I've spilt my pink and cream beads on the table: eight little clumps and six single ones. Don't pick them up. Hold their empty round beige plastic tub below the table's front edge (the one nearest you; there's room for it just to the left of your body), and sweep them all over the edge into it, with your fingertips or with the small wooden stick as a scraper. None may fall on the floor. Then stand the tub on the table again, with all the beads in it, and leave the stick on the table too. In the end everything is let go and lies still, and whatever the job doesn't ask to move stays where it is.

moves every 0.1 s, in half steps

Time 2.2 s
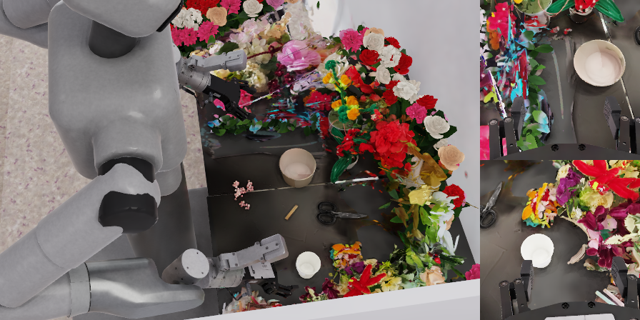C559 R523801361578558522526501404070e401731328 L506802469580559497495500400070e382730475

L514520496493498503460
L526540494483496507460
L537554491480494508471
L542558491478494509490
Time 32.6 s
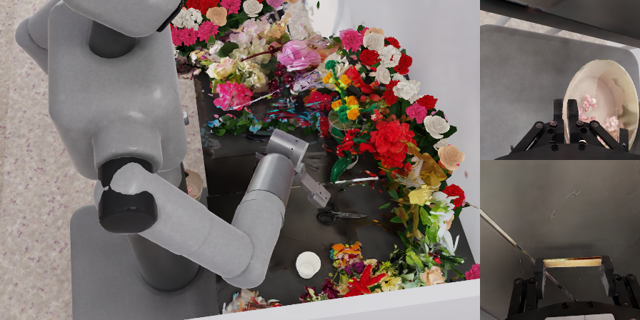C559 R518842423493600502453499412049e498751351 L461862453568566468512447416004e392743472

R551516483497522493490 L489452505
R540512486497518493490 L490446502
R536510492498518490490 L496434502
R528508495497514493490 L496444502
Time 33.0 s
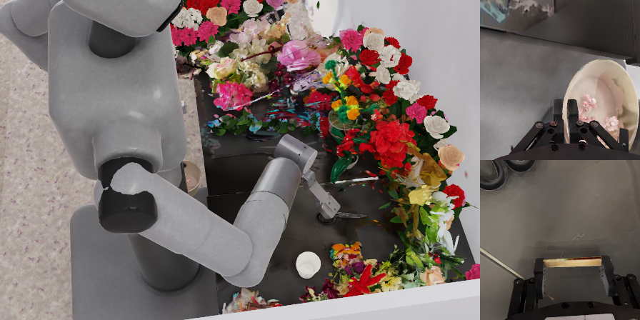C559 R526844420499600501442500419049e498751352 L460852453568566468512447416004e385735474

R518514497499506498490 L509448501
R516520498 L524442501
R511514495 L522454500
R506514500 L535482501
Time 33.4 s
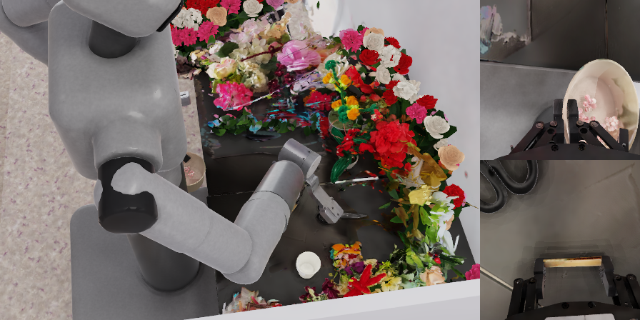C559 R529848419500600500440500420049e498751354 L464842453567567468512447416004e381729476

R503520503 L556498500
R503520501 L574496500
R498512501 L572496496
R499504503e489508505 L572498496
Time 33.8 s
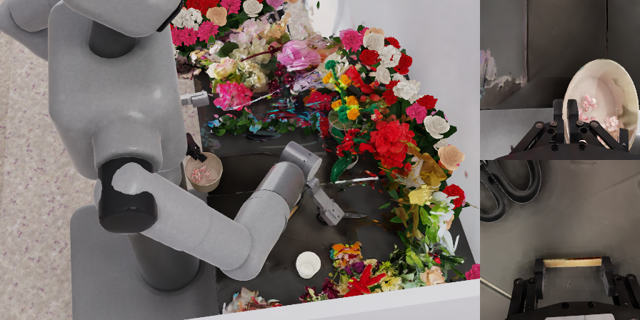C559 R530851419500600500440500420049e497751355 L476842453567567468512447416004e385734476

Re488508503 L572496496
R494502502 L572496496
L568496496
L563496495
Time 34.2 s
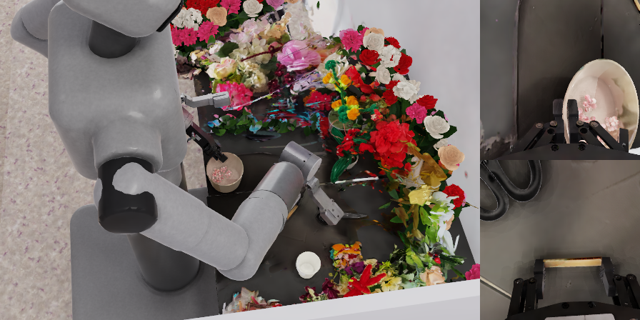C559 R530851419500600500440500420049e496752356 L490842453567567468512447416004e390740476

L540498497
L529502497
L525510498
L527508497
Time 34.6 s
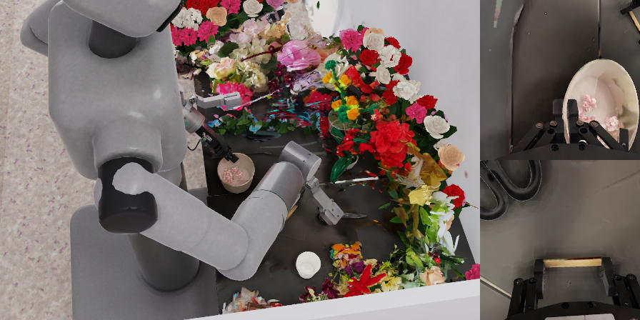C559 R530851419500600500440500420049e496752356 L496843453567566468512447416004e394744476

L519506499
L510510498
L506512500
L506512498
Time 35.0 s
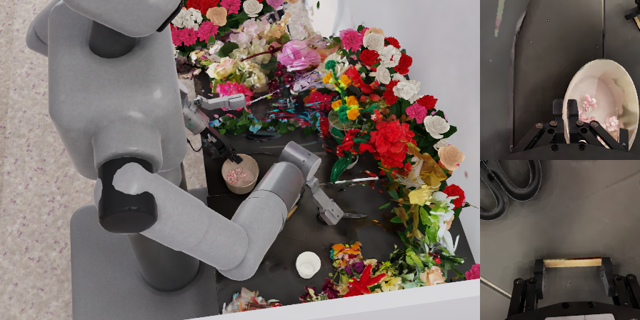C559 R530851419500600500440500420049e496752356 L499845453567567468512447416004e396746475

L506512500
L506512498
L506512500
L502510499
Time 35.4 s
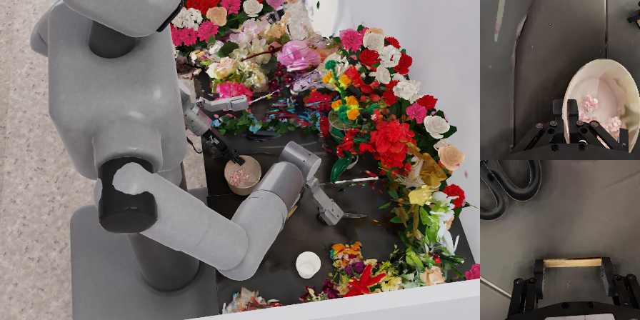C559 R530851419500600500440500420049e496752356 L500846453568566468512447416004e398747475

L498506501
L497504499
L497504499
L497504499
L496504500
L496504500
L496504500
L497504499
L497504499
L496504500
L496504500
L496504500
L496502500
R500500500500502500515 L496502500500500500518
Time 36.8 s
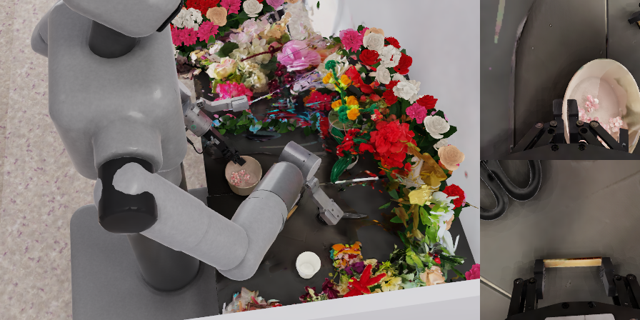C559 R530851419500600500440500420049e496752356 L500846452568566468512447416004e398747475

R500500500500502500515 L496504500500500500518
R500500500500500500512 L499500498500500500514
L504494500
L504496500
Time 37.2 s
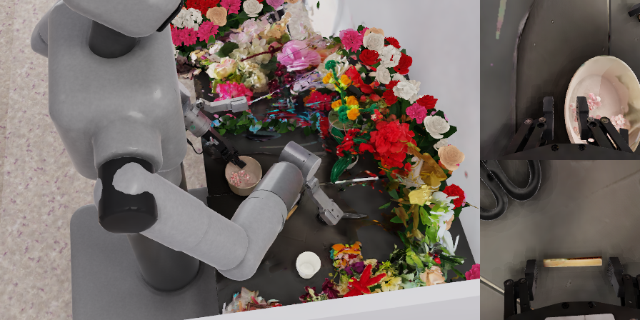C559 R530851420500600500439500420063e496752356 L500847452568566468512447416020e398747475

hold
hold
R502488499 L497484503
R502476499 L493468505
R504462500 L488460507
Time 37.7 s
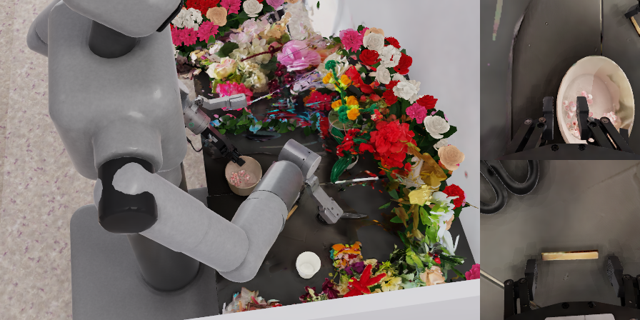C559 R529848419499600500440499420063e496752354 L499843453568566468512447416020e395745476

R504454500 L488460507
R505450502 L484452509
R505450502 L483440511
R505454502 L480438510
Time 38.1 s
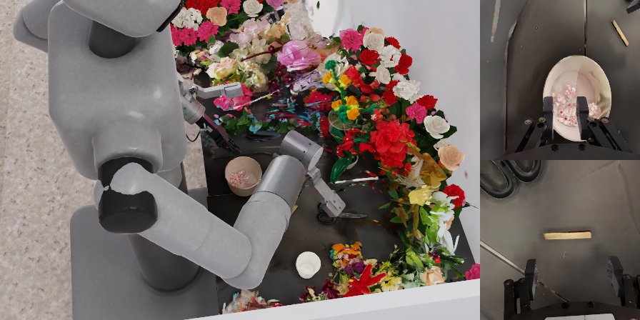C559 R529839419499600500440500420063e498751350 L496832454568566468512447416020e390739477

R505460502 L480440510
R504478500 L488466507
R504492500e513490495 L495490504
Re512492497
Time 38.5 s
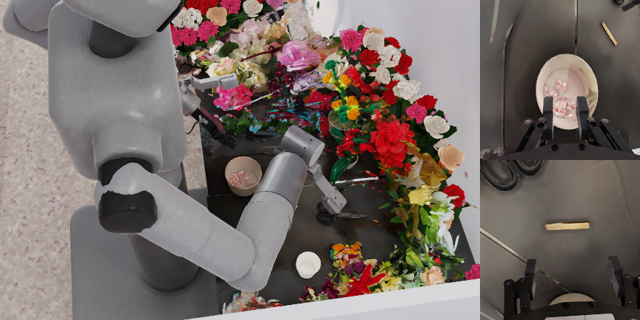C559 R529835420499600500439500421063e500750349 L494827455568566468512447416020e386734478

R506498500
R504498500
hold
hold
hold
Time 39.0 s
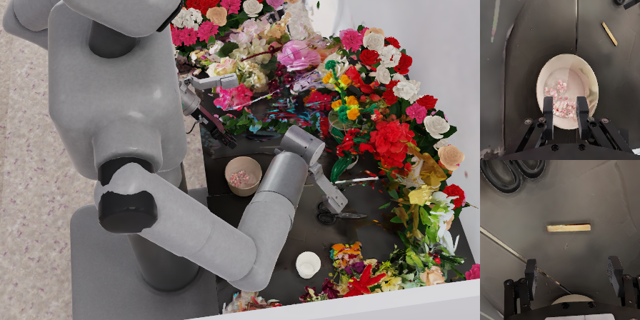C559 R530835419500600500439500420063e500749349 L494827455568566468512447416020e386734478

hold
hold
hold
hold
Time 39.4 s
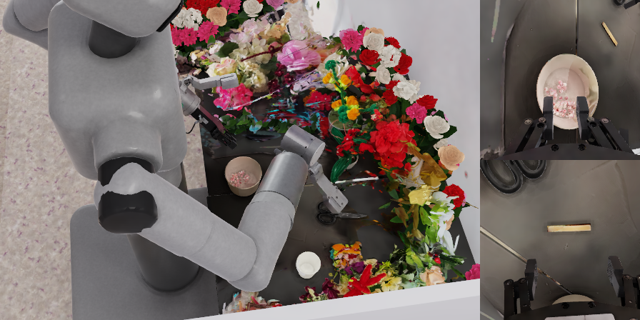C559 R530835419500600500439500420063e500749349 L494827455568566468512447416020e386734478

hold
hold
hold
hold
